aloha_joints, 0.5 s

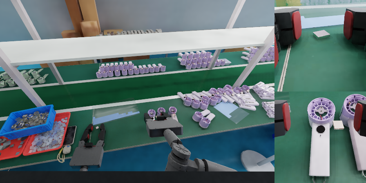R joints 115 -94 18 86 -27 -77 -109, 656 -120 127, 79 7 -60, 8 -100 -1, 106. L joints -82 -89 141 -29 125 75 -158, 627 322 22, 99 2 -10, 2 -100 -5, 71. Torso joints 592. Base. Camera 132 1 847, 74 1 -68, 0 -100 0
[-1.428, -1.561, 2.454, -0.498, 2.188, 1.312, -2.753, 0.67, 2.000, -1.634, 0.317, 1.501, -0.469, -1.338, -1.901, 1.00, 0.592, 0.000, 0.000, 0.000]

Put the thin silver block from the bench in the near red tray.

[-1.428, -1.562, 2.457, -0.492, 2.191, 1.317, -2.758, 0.33, 2.000, -1.634, 0.317, 1.501, -0.469, -1.338, -1.901, 1.00, 0.592, 0.000, 0.000, 0.000]
